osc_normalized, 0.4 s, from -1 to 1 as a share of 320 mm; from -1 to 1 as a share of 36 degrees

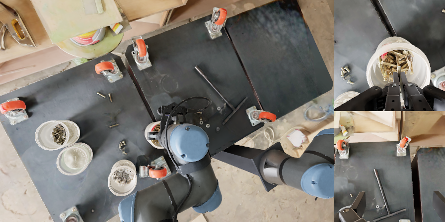R 370 -339 561, 50 2 -86, -1 -100 -3, 88. L 362 114 169, 0 0 -100, -46 -89 0, 5. Camera 456 212 829, -3 -23 -97, -43 -87 22

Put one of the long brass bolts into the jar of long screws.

[0.000, 0.000, 0.000, 0.000, 0.000, 0.000, -1.00, 0.000, -0.001, -0.057, 0.000, 0.000, 0.000, 1.00]
